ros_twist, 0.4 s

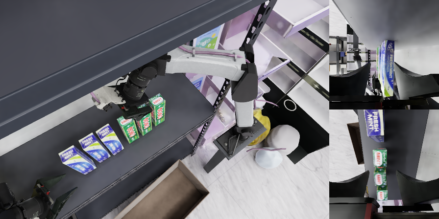R 255 -51 206, 3 51 -86, 100 -1 3, 74. L 205 257 81, 15 -65 -74, 97 24 -1, 63. Camera -60 40 795, 38 -27 -88, -58 -81 0

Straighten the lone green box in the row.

right_twist: {linear: {x: 0.000, y: 0.038, z: -0.066}, angular: {x: 0.00, y: 0.00, z: 0.01}}
right_gripper: {position: 0.075}
left_twist: {linear: {x: 0.000, y: 0.000, z: 0.000}, angular: {x: 0.00, y: 0.00, z: 0.00}}
left_gripper: {position: 0.063}
